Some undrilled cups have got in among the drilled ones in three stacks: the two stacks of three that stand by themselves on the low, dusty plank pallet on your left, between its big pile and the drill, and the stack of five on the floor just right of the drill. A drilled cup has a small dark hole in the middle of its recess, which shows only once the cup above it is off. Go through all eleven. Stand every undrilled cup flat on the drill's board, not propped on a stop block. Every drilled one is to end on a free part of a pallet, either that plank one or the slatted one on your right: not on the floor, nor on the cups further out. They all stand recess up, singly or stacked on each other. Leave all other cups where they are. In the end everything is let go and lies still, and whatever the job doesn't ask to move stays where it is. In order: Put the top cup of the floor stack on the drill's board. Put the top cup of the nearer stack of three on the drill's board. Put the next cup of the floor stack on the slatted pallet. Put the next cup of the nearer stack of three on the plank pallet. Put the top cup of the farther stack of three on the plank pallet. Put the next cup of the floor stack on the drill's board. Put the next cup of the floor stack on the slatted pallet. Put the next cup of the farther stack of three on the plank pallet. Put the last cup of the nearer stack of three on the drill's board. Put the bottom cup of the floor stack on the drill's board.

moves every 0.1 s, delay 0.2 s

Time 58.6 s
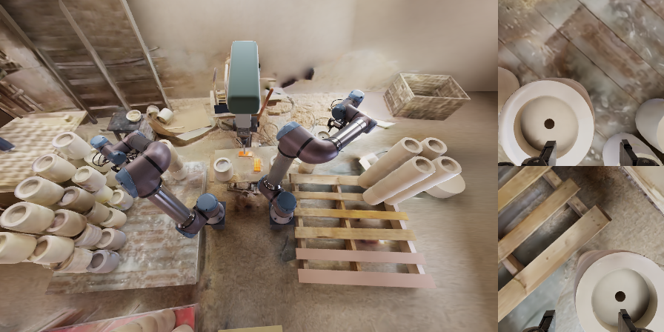C559 R651741457499600500429500571061 L301775405500600500429500429062

hold
hold
hold
R498506499500500500484 L501504498500500500484
R497511497500500500484 L502508497500500500484
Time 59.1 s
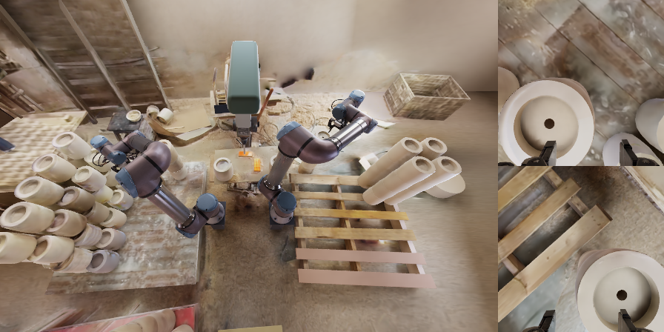C559 R652741457499600500429500571061 L301775405500600500429500429062

R497516497500500500484 L503512496500500500484
R497518496 L504514495
R498520497 L503516495500500500491
R498521497 L503517495
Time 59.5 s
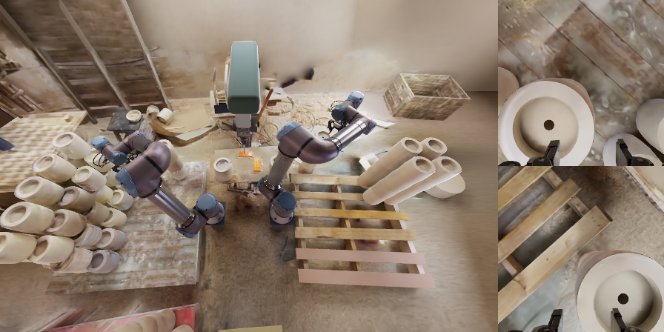C559 R651744457499600500429500571045 L301776404500600500429500429046

R499522498 L503518496
R499523499 L502518496
R500520500 L502518497
R500519500 L501518498
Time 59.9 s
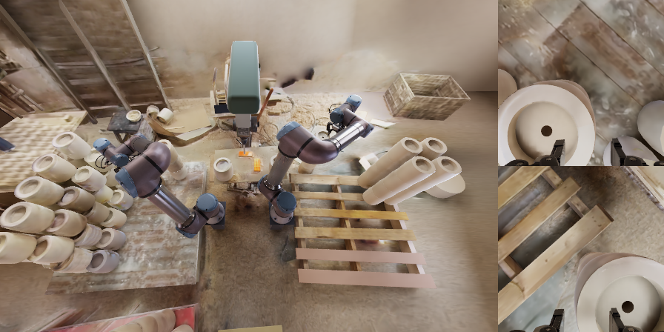C559 R651749456499600500429500571045 L302780404500600500429500429046

R500516500 L501518498
R500514500 L500518498
R500511500 L500518498
R501509500 L500517498
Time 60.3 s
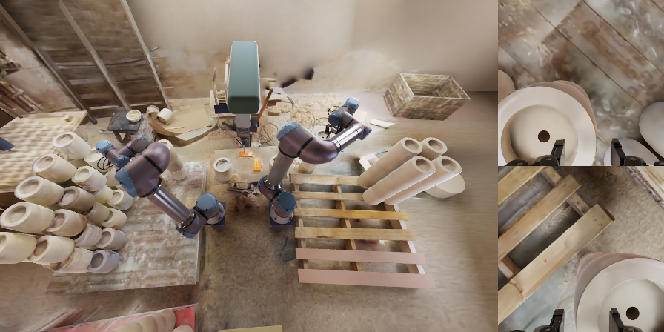C559 R650753456499600500429500571045 L302784403500600500429500429046

R501507500500500500460 L500515498
R501505500500500500460 L501513499
R501503500500500500460 L501511499
R500502500 L501510499
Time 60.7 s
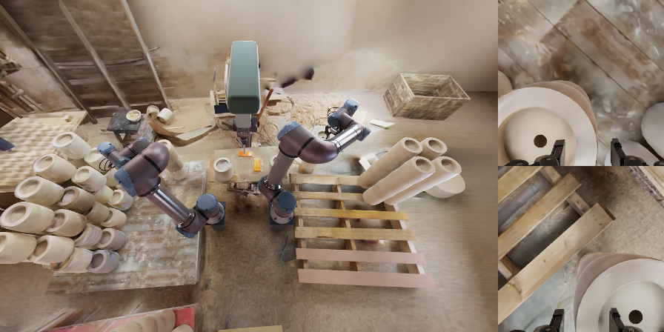C559 R650755456499600500429500571045 L302787403500600500429500429046

R500501500500500500469 L500508499500500500460
R500500500500500500475 L500506499500500500460
R500497500500500500475 L500504499500500500460
R500494500500500500475 L501503499
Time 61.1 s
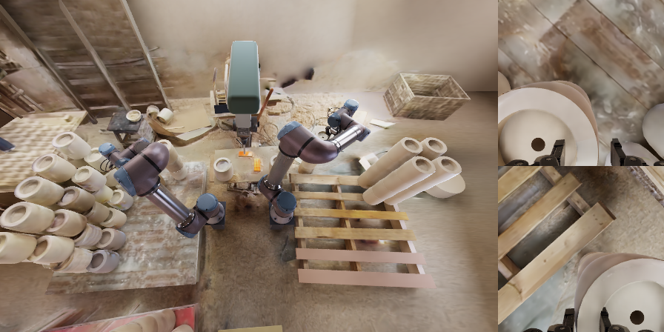C559 R651755456500600500429500571025 L302789403500600500429500429046

R502489499 L501502499499500499463
R504484498 L501501499499500499475
R508479497 L501499499499500499475
R509476495 L501498499499500499475
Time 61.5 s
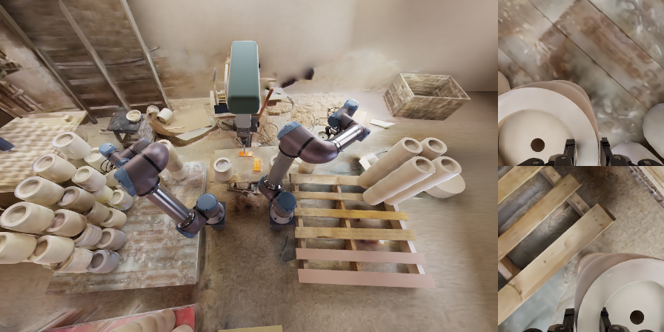C559 R651754456499600499429500571025 L302789403500600500429500429026

R511475494 L501495498
R511475494 L500493498
R512475493 L500488496
R513475493 L499482495
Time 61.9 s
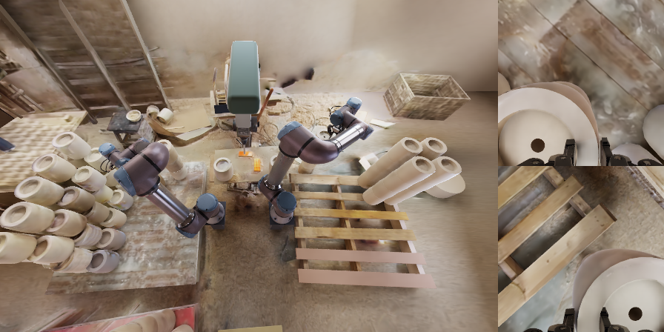C559 R653750454499600499429500571025 L302789403501600500429500429026

R513476493 L498478493
R513476492 L498475492
R513476492 L498474490
R514476492 L498474489
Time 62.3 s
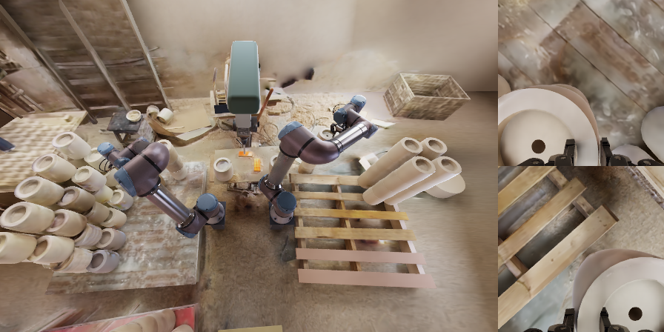C559 R656744452499600499429500571025 L302786401501600499429500429026

R514476492 L498474488
R514476492 L498474488
R514477492 L498475487
R514477492 L499475487
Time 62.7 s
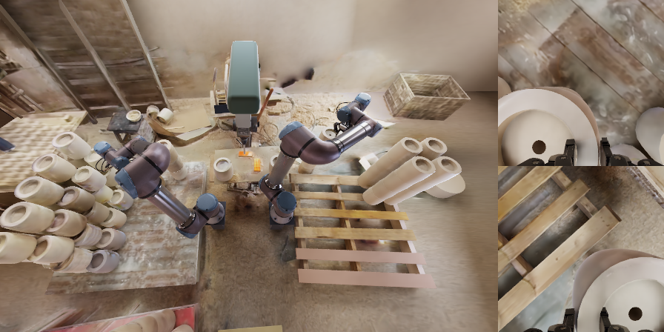C559 R659740451499600499429500571025 L302781399501600499429500429026

R514478492 L499475487
R514478492 L499475486
R515479491 L498475486
R515479491 L498476486
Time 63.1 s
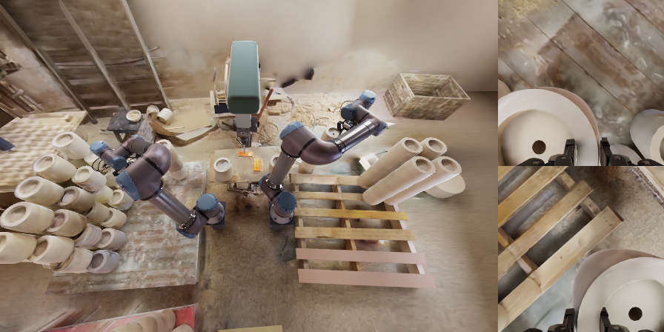C559 R662735449499600500429500571025 L302776396501600499429500429026

R515480491 L498476485
R515480491 L498476485
R511484494 L499481489
R508488496 L499485492
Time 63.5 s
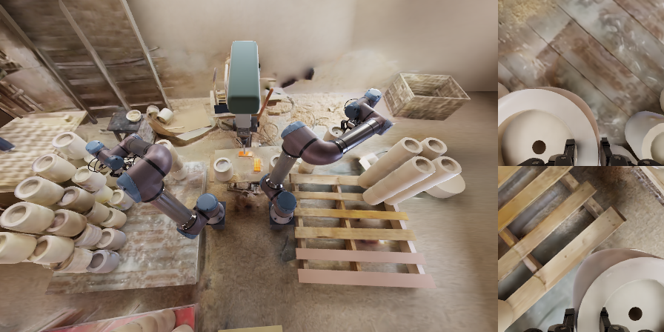C559 R666731446499600500429500571025 L302771392501600499429500429026

R505492498 L499490496
R503495499 L499493498
R501497499 L499495499
R501497500 L499495499
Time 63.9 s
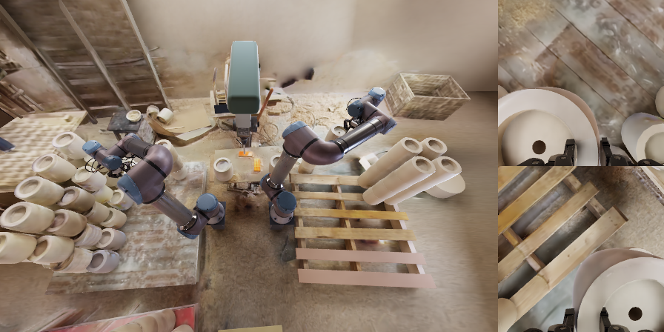C559 R667728445499600500429500571025 L302769391501600499429500429026

R500498500 L499496499
R500498500 L499497500
hold
hold
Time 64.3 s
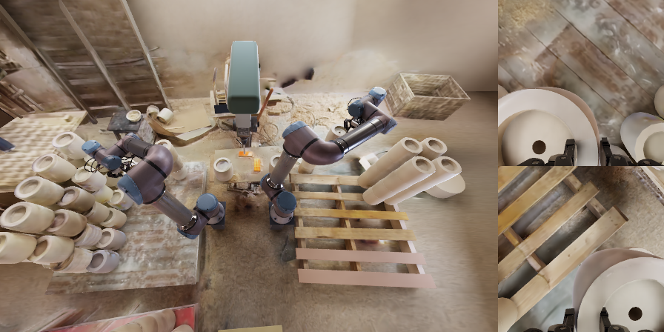C559 R668728445499600500429500571025 L302768390501600500429500429026

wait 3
L497508492
L489528470
L479556438
L475587401
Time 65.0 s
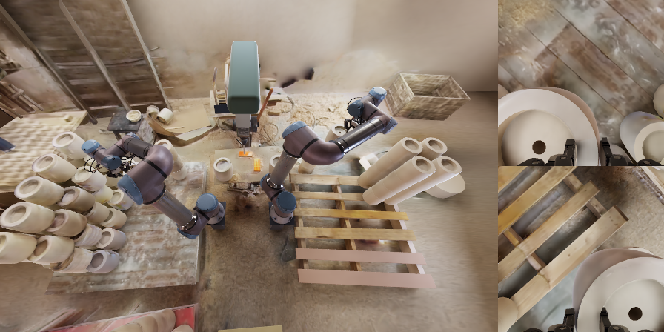C559 R667728445499600500429500571025 L301768390500600500429500429026

L480576412
L486591389
L493568415
L501581396
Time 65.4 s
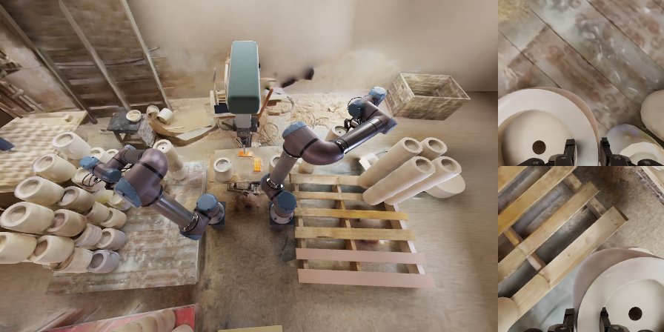C559 R667728445499600500429500571025 L295785370500600500429500429026

L504561421
L512571407
L518570407
L520562417
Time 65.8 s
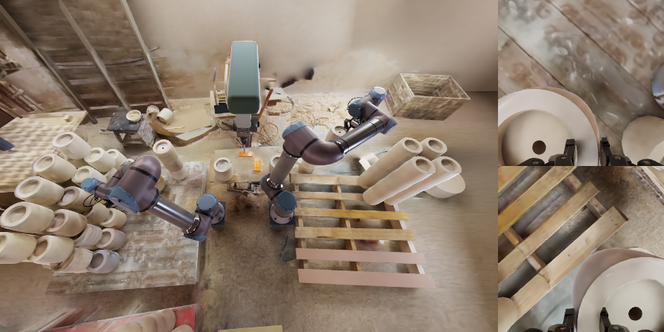C559 R667728445499600500429500571025 L294802348500600500429500429026

L517546439
L512529462
L508516479
L505509490
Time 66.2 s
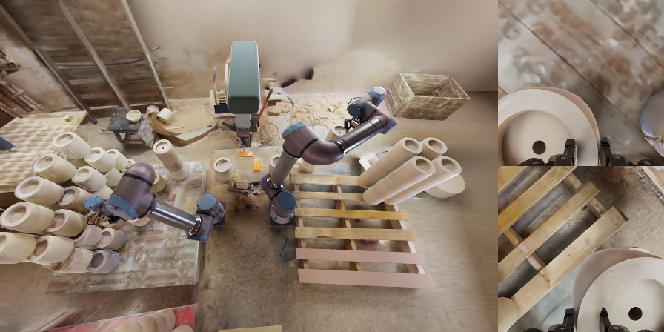C559 R667728445499600500429500571025 L298815329500600500429500429026

L503505495
L502504498
L502503499
L501502500
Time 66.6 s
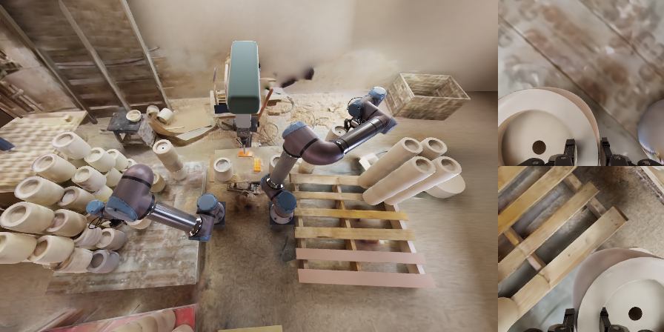C559 R667728445499600500429500571025 L299817327500600500429500429026

hold
hold
hold
R506507500
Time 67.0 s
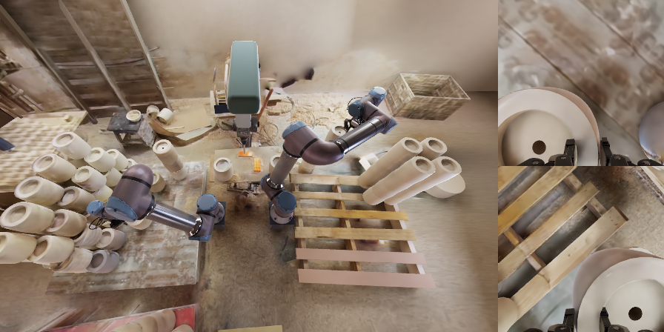C559 R667728445499600500429500571025 L299817327501600500429500429026

R521526499
R542555496
R565590490
R583623481
R568605482
R572624472
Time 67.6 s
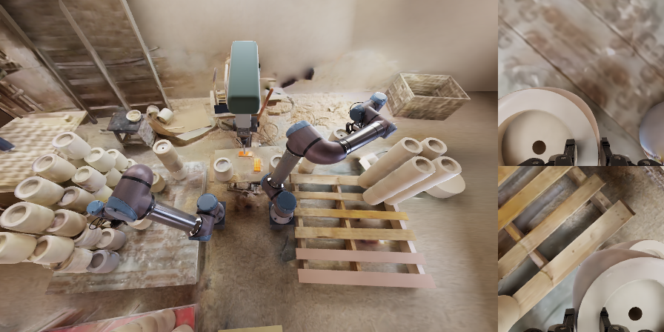C559 R679742444500600500429500571025 L299817327501600500429500429026

R551593477
R555614467
R554630457
R543608463
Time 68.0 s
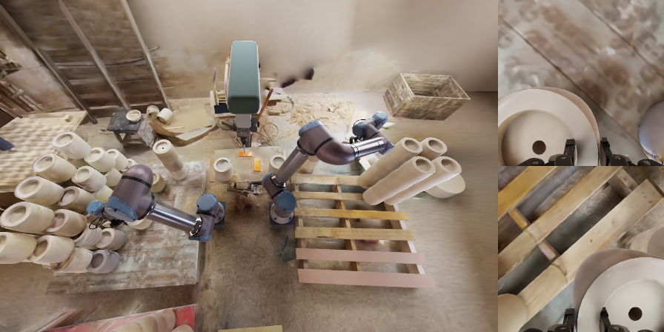C559 R694769439500600500429500571025 L299817327501600500429500429026

R539618455
R531615452
R525609452
R517590459
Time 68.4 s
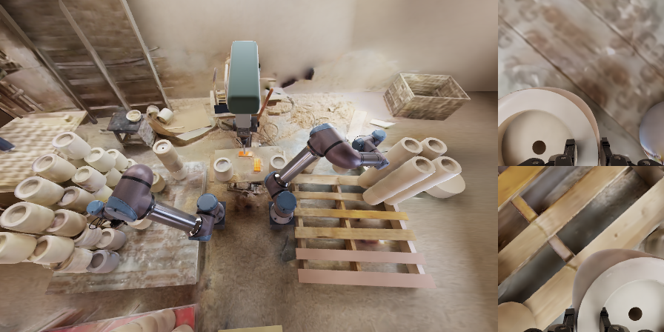C559 R705797429500600500429500571025 L299817327501600500429500429026

R510562471
R505537482
R502520490
R501510495
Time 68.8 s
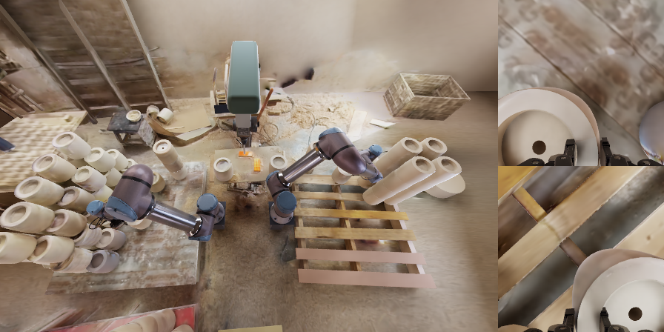C559 R709817420500600500429500571025 L299817327500600500429500429026

R500504498
hold
R500498501
R500497501
